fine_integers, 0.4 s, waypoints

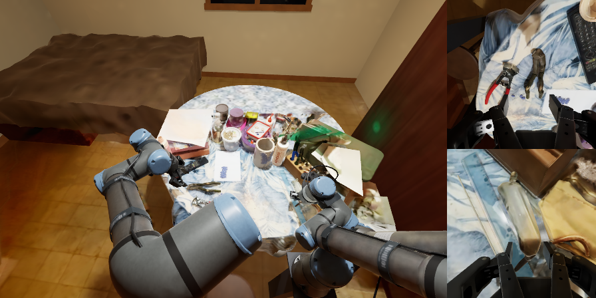R 313 -295 20, 29 -7 -96, -25 -97 0, 49. L 345 263 152, 1 -38 -92, 100 4 0, 63. Camera -125 64 937, 64 3 -77, 3 -100 -2
31271,-29454,1963,30498,-3808,4600,4890,34532,26256,15154,19634,20422,-3931,6299

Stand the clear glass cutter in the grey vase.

31827,-29894,1963,30986,71,5074,4918,34518,26240,15147,19637,20421,-3924,6264
